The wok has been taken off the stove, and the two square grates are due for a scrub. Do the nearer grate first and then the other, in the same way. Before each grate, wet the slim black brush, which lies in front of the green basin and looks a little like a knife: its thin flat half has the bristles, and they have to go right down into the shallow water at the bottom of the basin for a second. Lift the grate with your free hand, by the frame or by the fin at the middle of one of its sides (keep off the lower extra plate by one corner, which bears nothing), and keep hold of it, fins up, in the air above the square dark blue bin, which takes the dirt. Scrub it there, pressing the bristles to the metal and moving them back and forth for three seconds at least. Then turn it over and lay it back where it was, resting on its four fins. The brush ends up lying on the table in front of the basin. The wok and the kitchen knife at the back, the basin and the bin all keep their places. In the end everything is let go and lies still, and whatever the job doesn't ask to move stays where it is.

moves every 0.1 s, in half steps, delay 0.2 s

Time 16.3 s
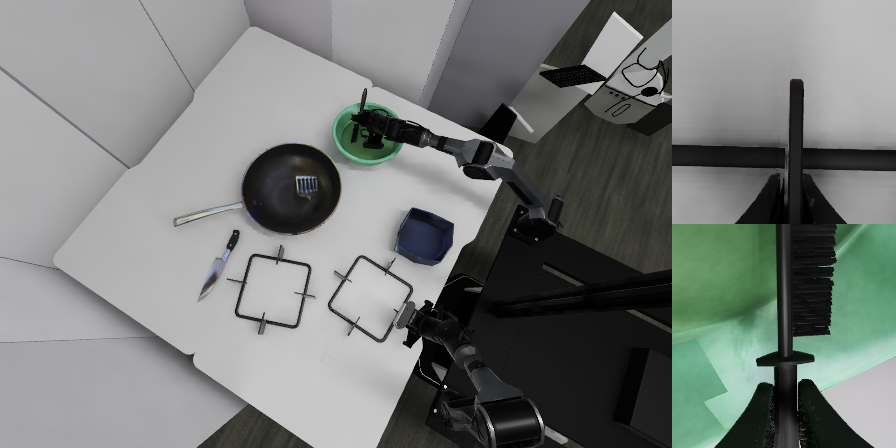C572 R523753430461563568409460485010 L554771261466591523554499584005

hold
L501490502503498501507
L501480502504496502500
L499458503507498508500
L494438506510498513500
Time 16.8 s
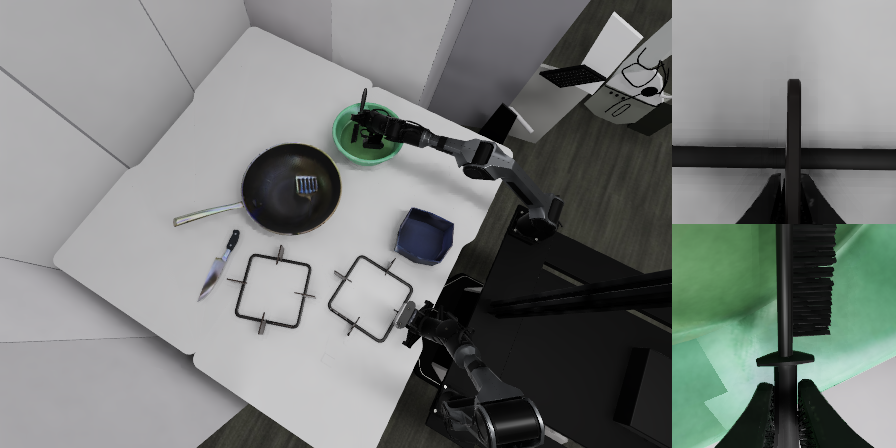C572 R523753430461563568409460485010 L554771260466591523555500584004

L484414509514498520500
L476400511517500525500
L473400518519500528500
L473404520521498529500
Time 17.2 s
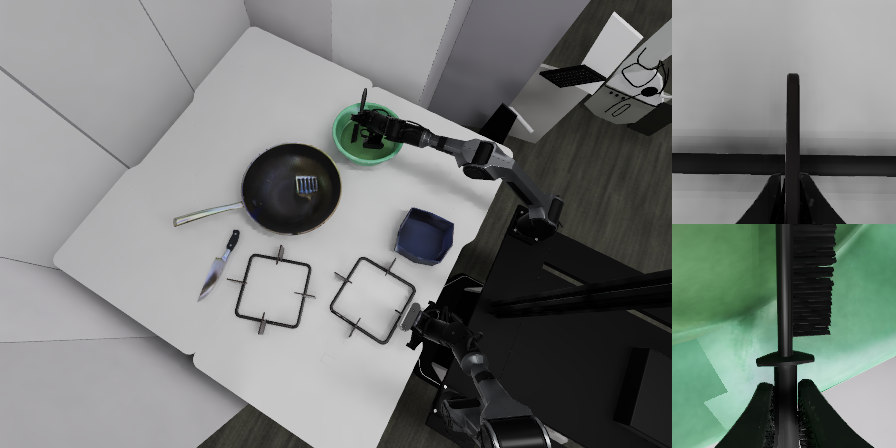C572 R523753430461563568409460485010 L554764260461589525554500584004

L474418522519498526500
L474430519517500522500
L479446516512500516500
L483456514510500513500
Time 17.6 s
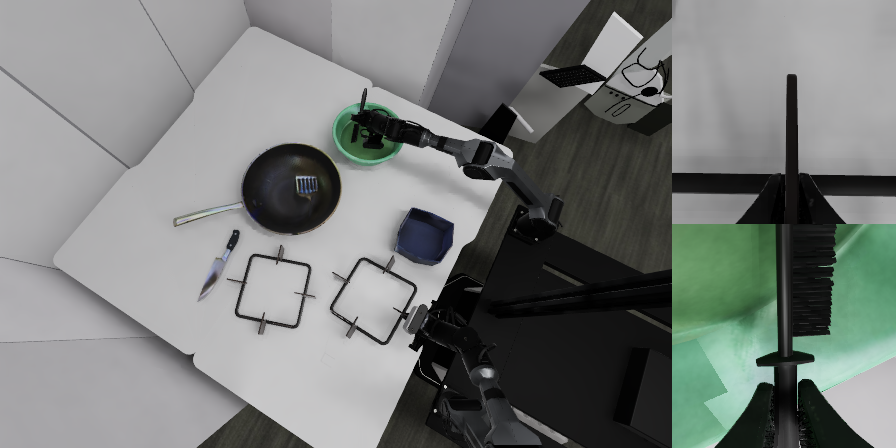C572 R523753430461563568409460485010 L552754261452582531554499584004

L486462515509500511500
L486464515508500509500
L486466512508500509500
L486466512506502510500
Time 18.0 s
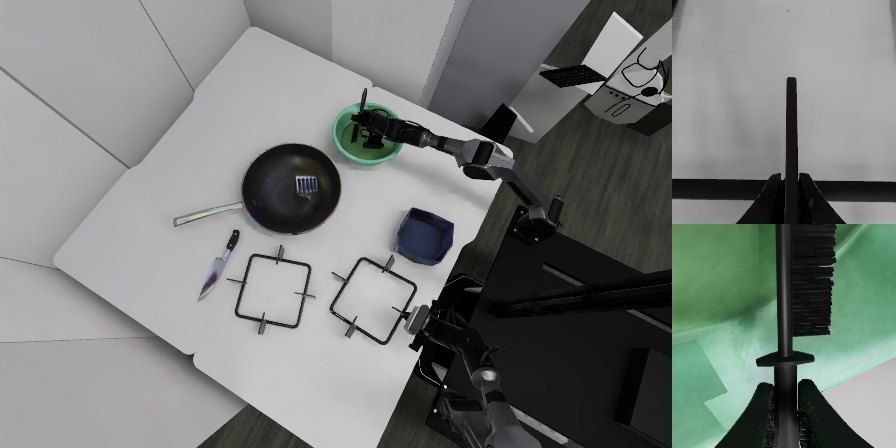C572 R523753430461563568409460485010 L551753261450580532553499585004

L488472511505502509500
L493482508503502505500
L498490504
L499496503
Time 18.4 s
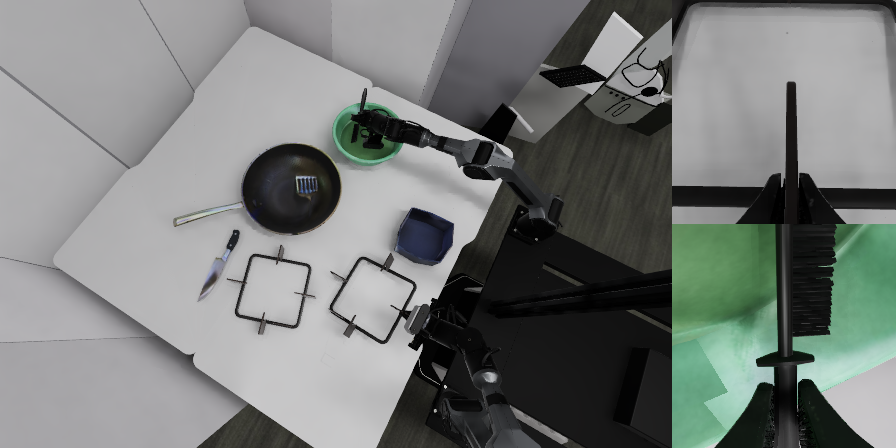C572 R523753430461563568409460485010 L550749263447577534553499585004

hold
hold
hold
R502484499 L501500502500500500490
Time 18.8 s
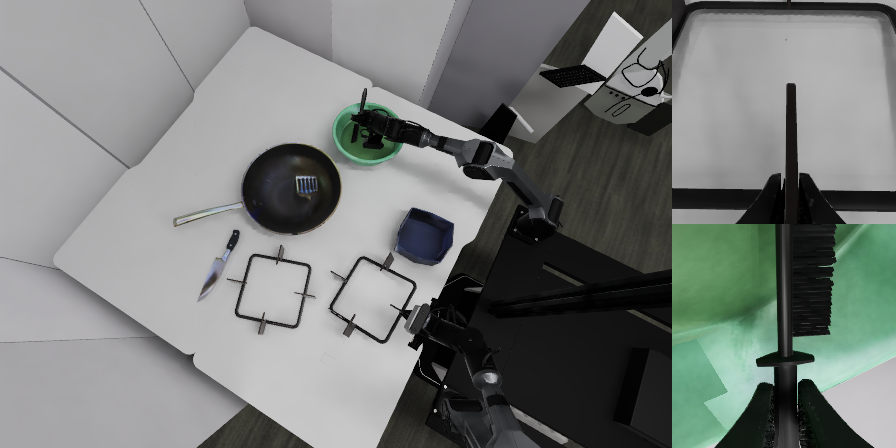C572 R523753430461563568409460485010 L549748263446577535553499585004

R502468499
R517430493495502499490 L498490501
R531396486490504499490 L497478499
R564372468483506498490 L495452499
R588360452476506498490 L490432494502498503497
R613378432473502493490 L488406486505502509497
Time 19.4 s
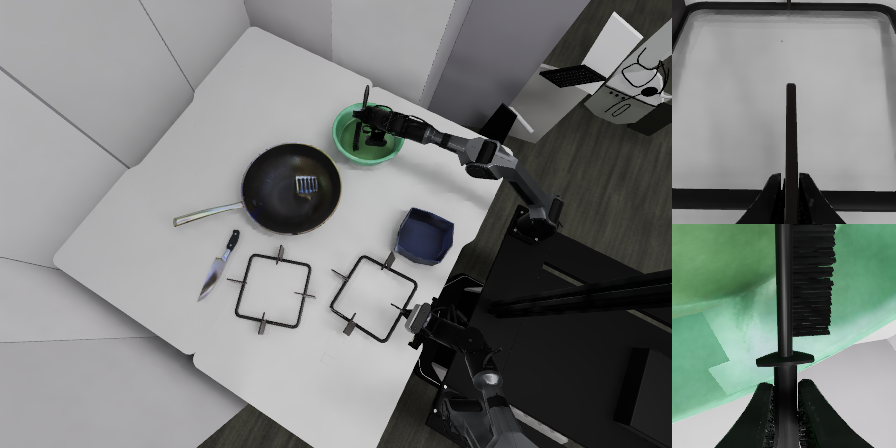C572 R526745428464567565408462488010 L550747263447577535554499584004

R630406421471500486490 L487390482508508514497
R638438407476494479490 L493402488517522522497
R638458400481490474490 L502420499525536532497
R638472391483486475490 L534450531524550525497
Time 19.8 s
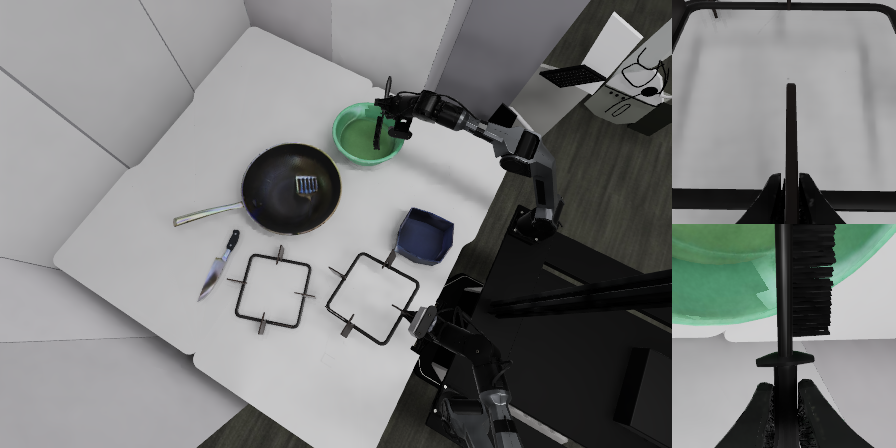C572 R543724417467577555407464494010 L548732261444573539556499583004

R635480385483484475490 L566470563517564518497
R625484373478484482490 L598484589511572507497
R617488363474486487490 L617492599509578504497
R591510353470484492490 L620496597506574503497
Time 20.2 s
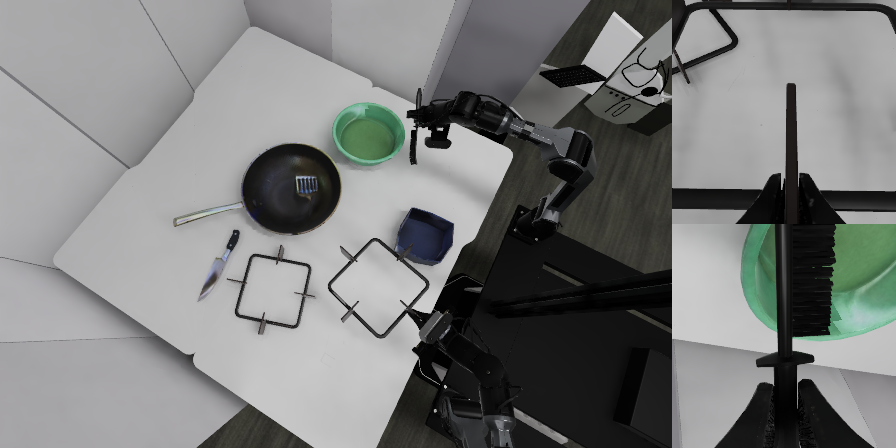C572 R565718399475586545403476491010 L551724264447562558574500568004

R569532343466480494490 L617498592505570501497
R530558360469480495490 L603500579506560499497
R506572381475480493490 L592498567508550498497
R485562426485488497490 L566500547507534496497
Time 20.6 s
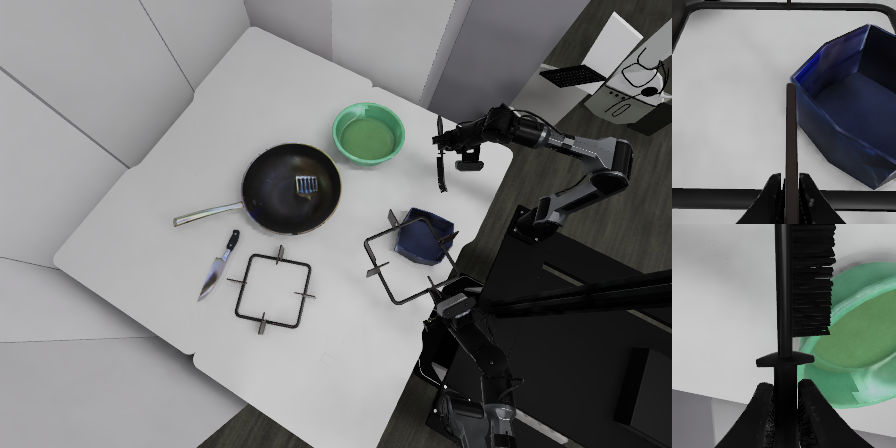C572 R579719376475593528404479485010 L567726277470561573593502536004

R473546460494494501490 L543500531508520493497
R478528485 L528494521508512493497
R490518494 L522492515507506492497
R498510497 L520494511505506493497
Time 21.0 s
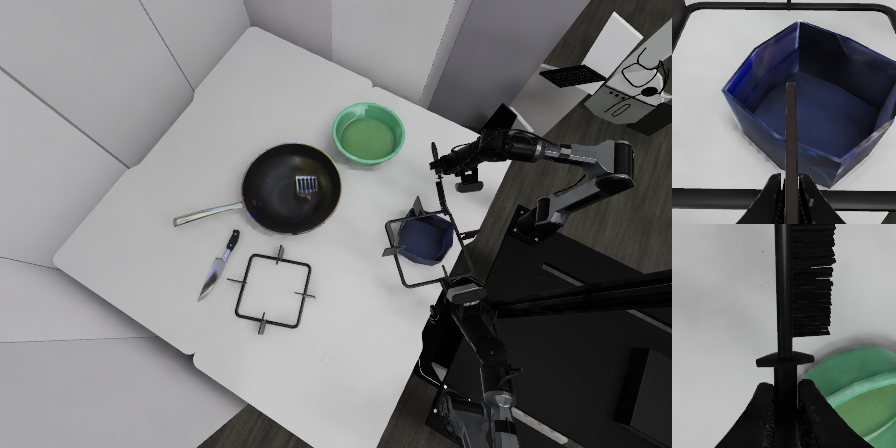C572 R578728363475595519404479479010 L575727283481560578598504521004

R501506497 L519494510504506491497
R501506497 L519494510504506491497
R502506499 L519494510505506493497
R500506500 L517494509505504493497
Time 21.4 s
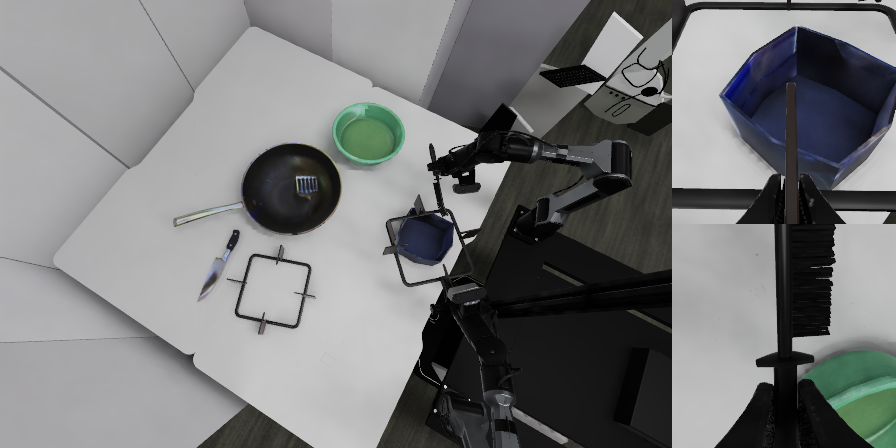C572 R577729363475595519405479479010 L575727284482560578598504520004

L510494506503504494497
L506496503
L504496502
hold
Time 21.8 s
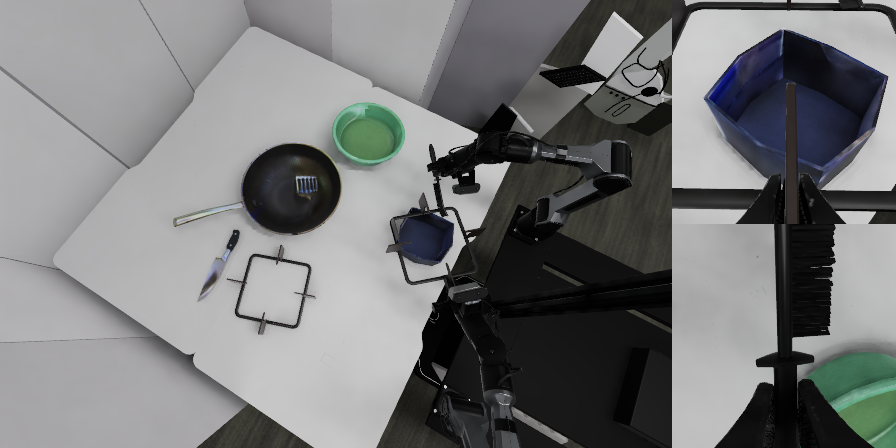C572 R577729363475595519404479479010 L577727284485559579598500518004

L497498502
L498498501
L498498501
hold
hold
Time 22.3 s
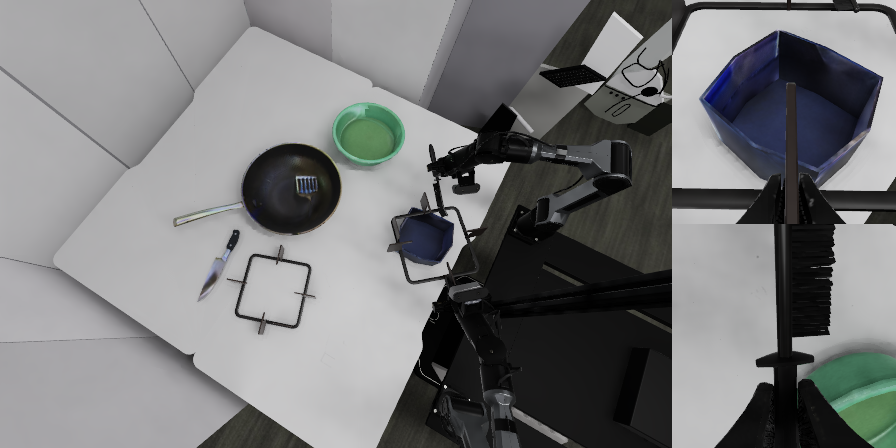C572 R577729363475595519404479479010 L577727285486559580598500518004

hold
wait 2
R479498496500498500490
R457496493499496498490
R440490500
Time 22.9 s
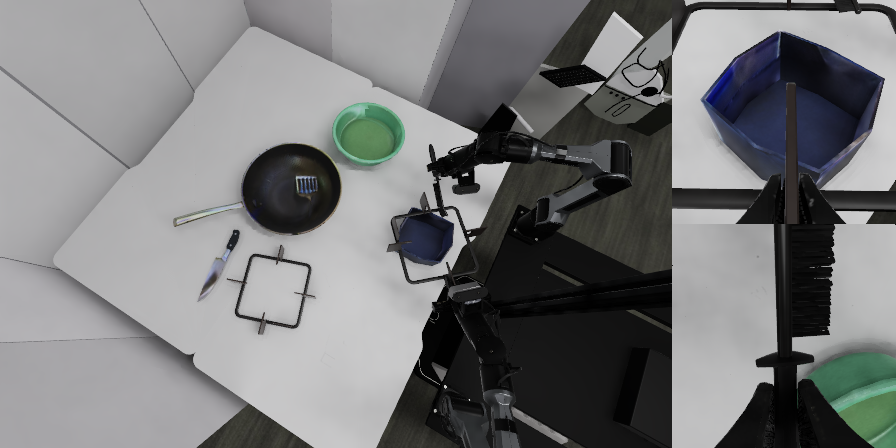C572 R577730363475595519404479479010 L577727285486559580598500518004

R438484505 L500498500
R445484518
R450484526
R471490498
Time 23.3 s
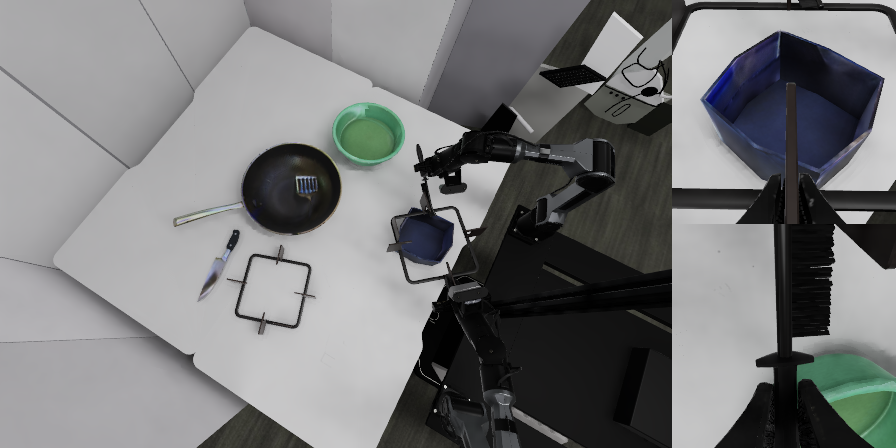C572 R567730363475595518405479477010 L577727285486559579598499518004

R488494468 L507496500
R502498443499504505490 L511496503
R506502430497502506490 L511496503
R499494459498502508490 L509494504
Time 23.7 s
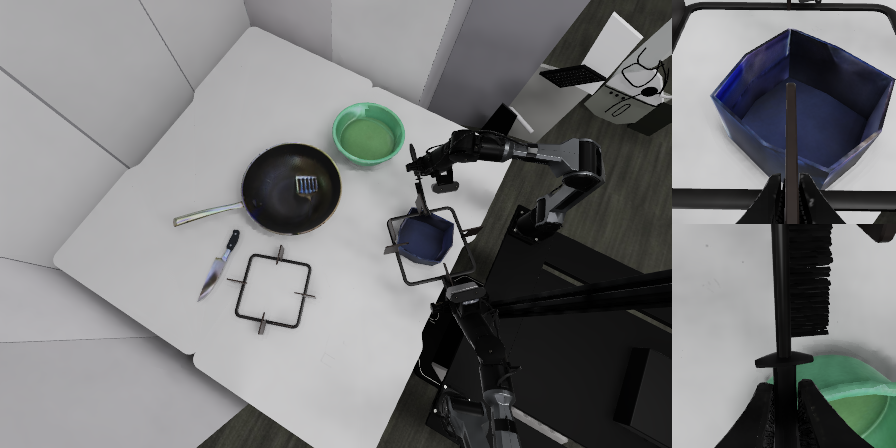C572 R564731363478596519404483477010 L576727284484560579598499521004

R491484492498502508490 L508494502
R482476533501502509490 L506494503
R475470561501502509490 L506494503
R475470561500502507490 L506496503
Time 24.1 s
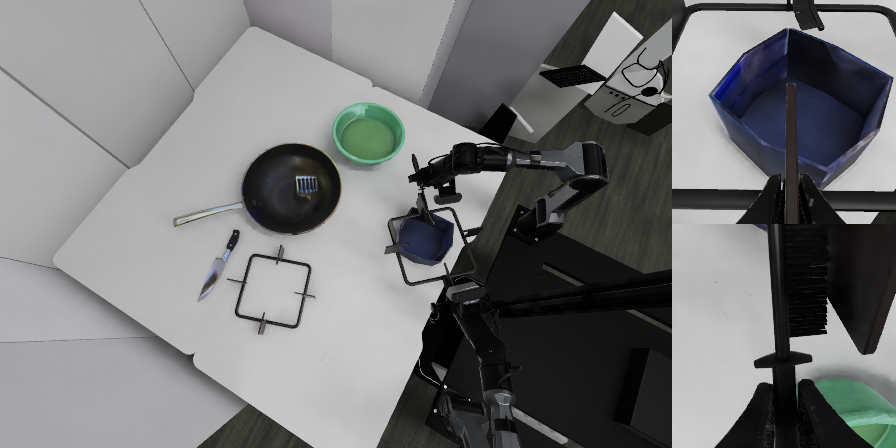C572 R565732357479596518404484477010 L576727284484560579598499520004

R478474545498502508490 L505500501
R487484498498502508490 L504500500
R494492462496502509490 L504500500
R500496440496504509490
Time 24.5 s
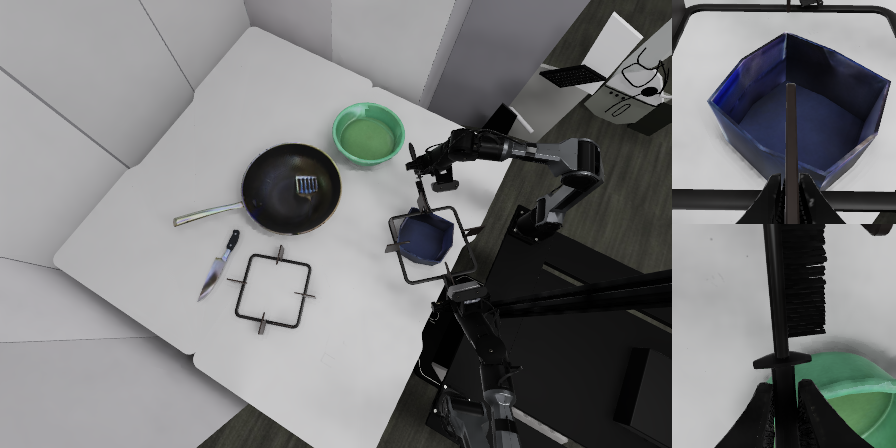C572 R563730365479596519404484476010 L576726285484559579598500519004

R499496427496502509490
R490490455497502511490
R483482487497502511490 L503498501
R475474528498502513490
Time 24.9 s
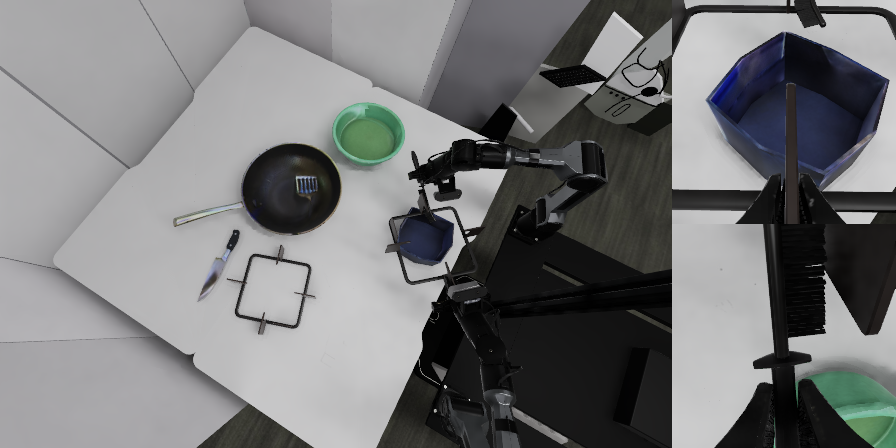C572 R566732358481596519404485476010 L577726285485559579598500519004

R470468556498502513490
R468466557498502513490 L503498501
R473470545497502511490 L503496501
R483482498497502511490
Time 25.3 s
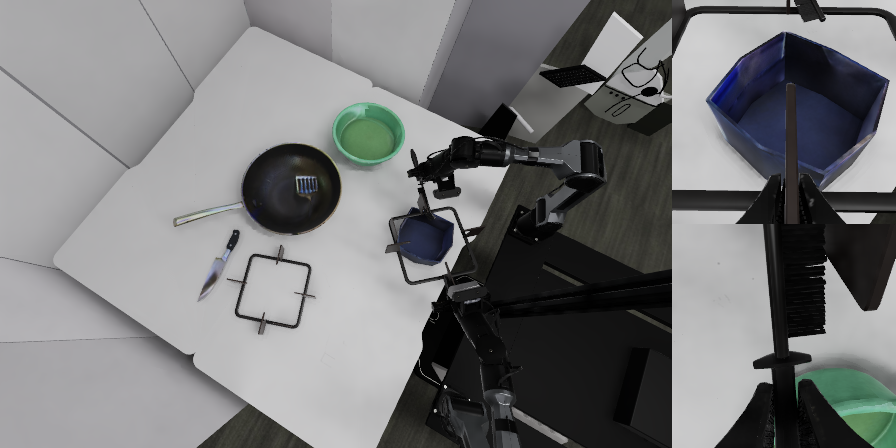C572 R565731362480596519404485476010 L577726285485559579598500519004

R490490462496504509490
R495494438496504509490
R496496424497504511490 L498496501
R488488451496504514490 L498496501
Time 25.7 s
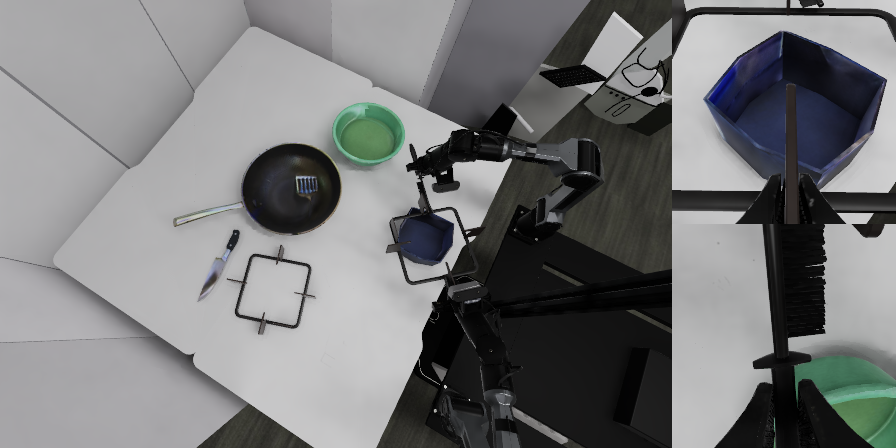C572 R565731363481596519404485476010 L577726285485560579598499519004

R481482483496504514490 L498496501
R472472528496502514490 L499494503
R466466557496502514490 L499494503
R466466557498502513490 L501496502
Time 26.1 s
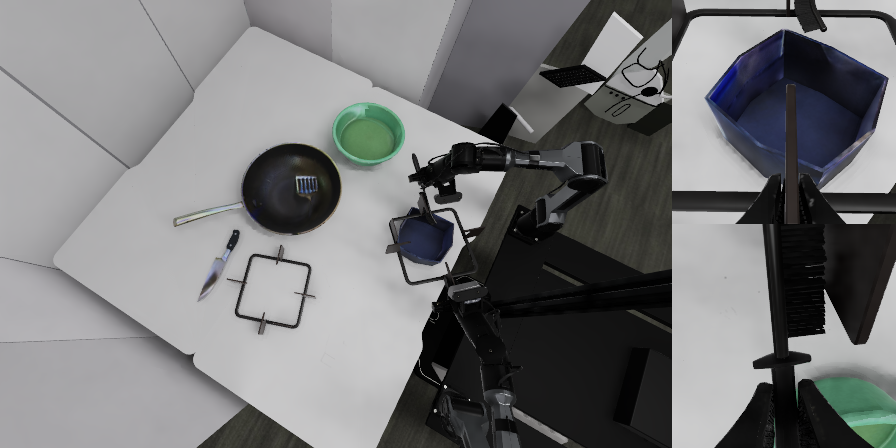C572 R566732358481596519404486476010 L577726285485560579598500519004

R470472545500502512490
R480482498497502511490
R489488460497504511490 L502502499
R495494438495504512490
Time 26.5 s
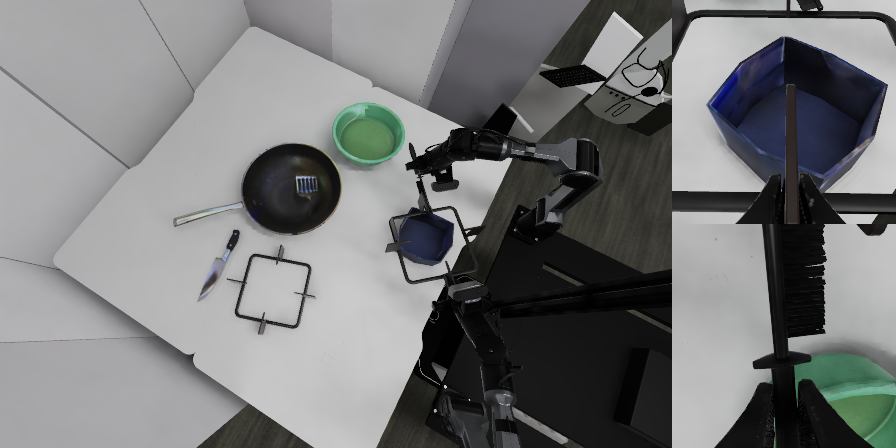C572 R564730365480596519404485476010 L576725285485559579598500519004

R496496424495504512490
R486488452496504514490
R479482484496504514490
R472472528496502514490
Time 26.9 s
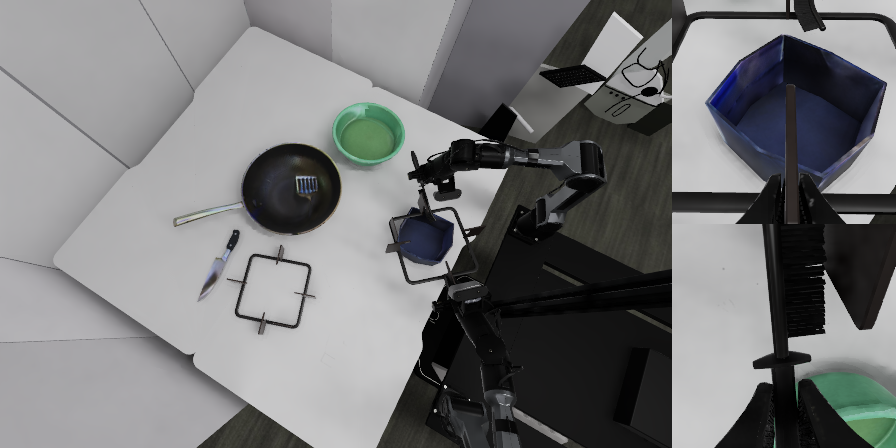C572 R566732358482596519404486476010 L577725285485559579598500519004

R466466554497502515490 L500498500
R465466555499502514490
R468470544498502513490
R478480499497502511490
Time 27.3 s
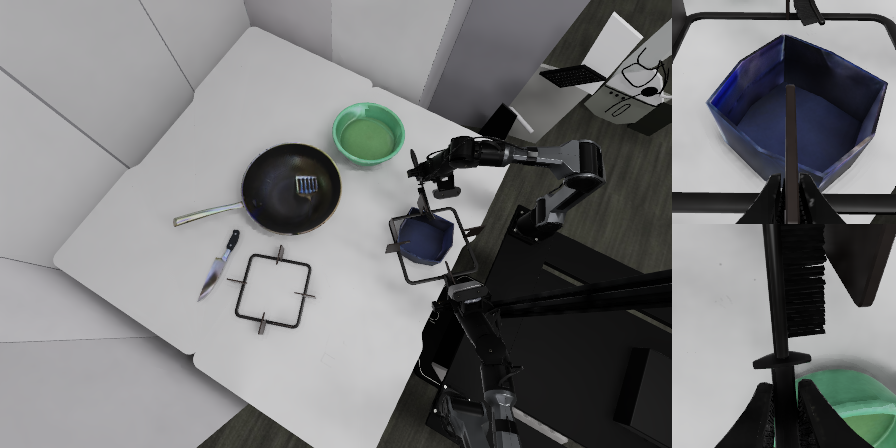C572 R565731362481596519404485476010 L577725285485559579598500519004

R487488461497504511490
R493492439495506512490 L501496502
R496494424495504512490
R486488452496504514490 L499496503
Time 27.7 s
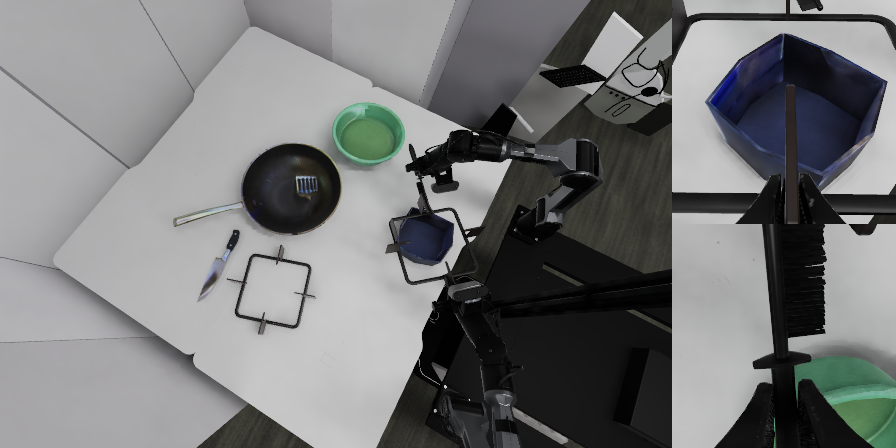C572 R564731363481596520404486476010 L577725285485560579598500519004

R479480484497504515490 L499494503
R471472526497502515490 L499494503
R465466555497502515490 L501494502
R463466556497502515490 L501496502
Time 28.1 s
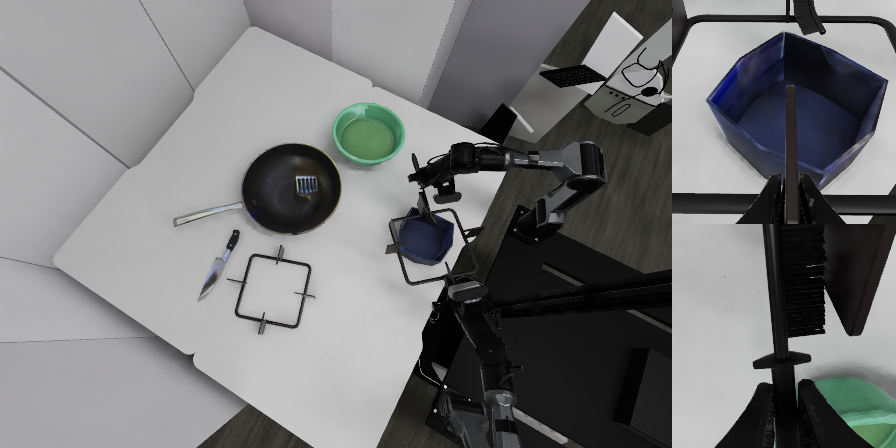C572 R566732358482596519404487477010 L577725285485560579598500519004

R468470544498502513490
R494476522497502511490 L501504497
R514480508497502511490 L501504497
R520482502497504511490 L501504497
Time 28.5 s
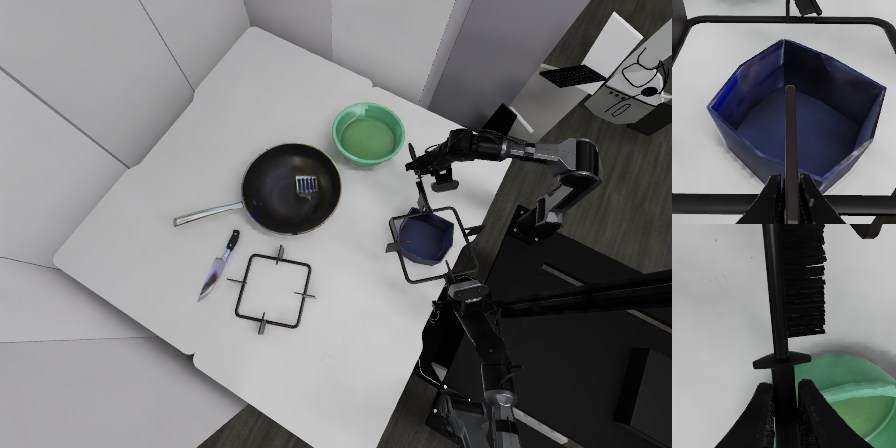C572 R564731365480596519404485476010 L577724285485559579598500519004

R520478502498506513490 L496504498
R516478500496506514490 L491504496497494499497
R514478501495508512490 L488506495497492499497
R513478499496508509490 L486506496497492499497
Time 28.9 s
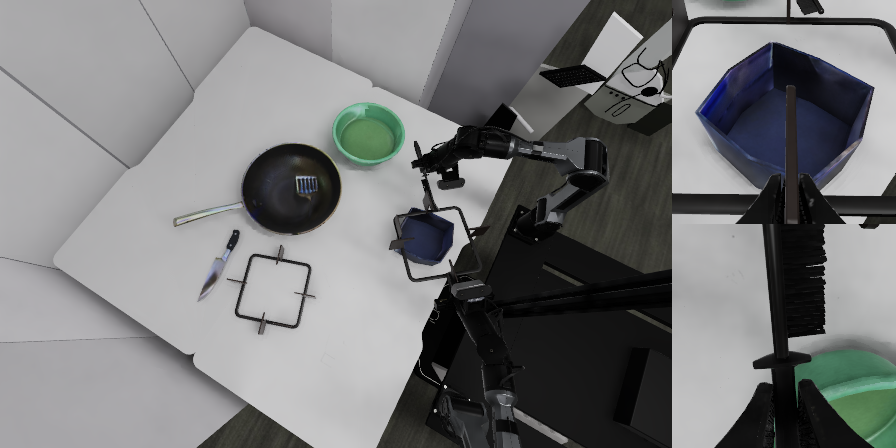C572 R568730367479596519404484476010 L578724286488558580599500515004

R512480500496508509490 L484506496497490499497
R514482501497506506490 L484506496497492499497
R517484502496506505490 L484506496497492499497
R518484503498506504490 L486504496498492501497
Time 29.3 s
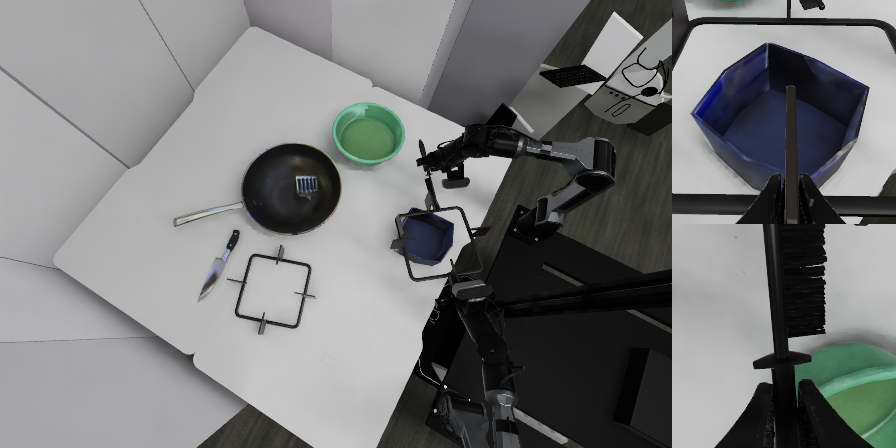C572 R570728366477595519404481479010 L579723286488558580599500515004

R514488501498504504490 L488504495498494501497
R510490501 L489504497
R507490500 L495504499
R504490500
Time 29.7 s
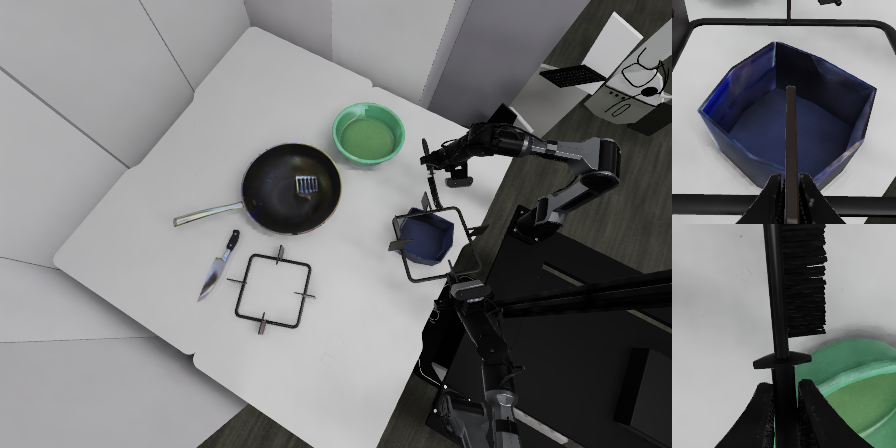C572 R572727367476595519404480481010 L578724286486558580598499517004

R504490500
R504492500
R503492501
R503496501
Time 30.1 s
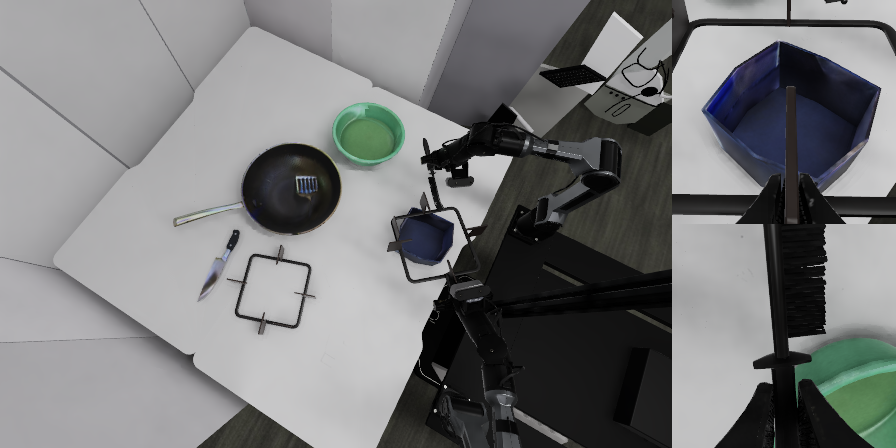C572 R573727367476595518404479481010 L577724286486559580598500518004

hold
hold
hold
hold
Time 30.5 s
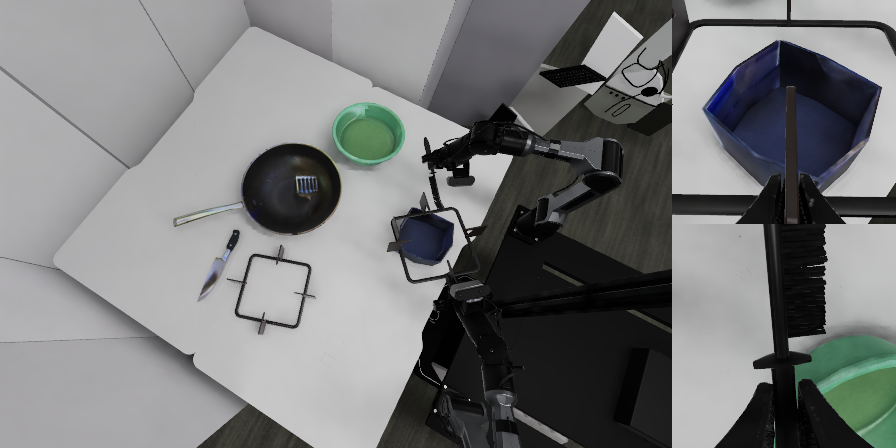C572 R573726367475595518404478482010 L577724286486559580598500518004

R501490502 L492492498501502509497
R501480502 L485486497500504516497
R504476528515498494490 L471470494498506536497
R509476555530496487490 L458456492499510551497
R501486590545494481490 L439434487495512572497
R491498613554494478490 L430418487494514586497
R463500616546500487490 L421404483488514599497
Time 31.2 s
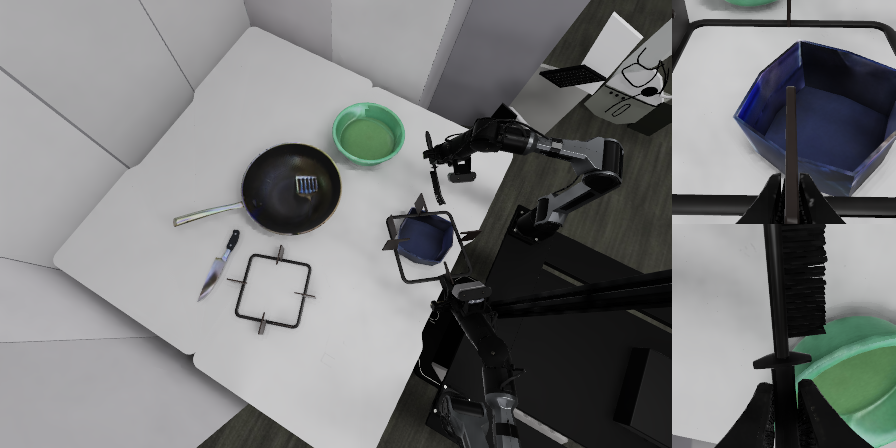C572 R574723372477594526404482480010 L573722284478558579597520513004

R439494611536506502490 L416400479484514604497
R413484601523512519490 L419410475473512606497
R402482594513514530490 L422422473468510604497
R400482590511514531490 L428446472457508601497
